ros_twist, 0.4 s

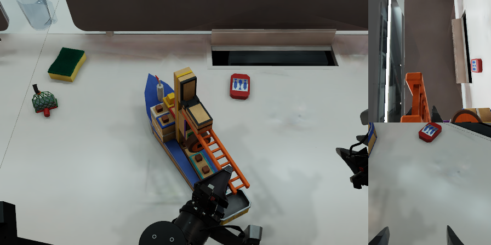R 323 -306 189, 65 40 -64, 53 -85 1, 51. L 262 -73 187, 85 -53 0, 2 3 -100, 15. Camera -3 -8 719, 57 2 -82, 3 -100 0

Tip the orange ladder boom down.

right_twist: {linear: {x: 0.000, y: 0.000, z: 0.000}, angular: {x: 0.00, y: 0.00, z: 0.00}}
right_gripper: {position: 0.052}
left_twist: {linear: {x: 0.001, y: -0.001, z: -0.001}, angular: {x: -0.01, y: 0.00, z: 0.00}}
left_gripper: {position: 0.028}
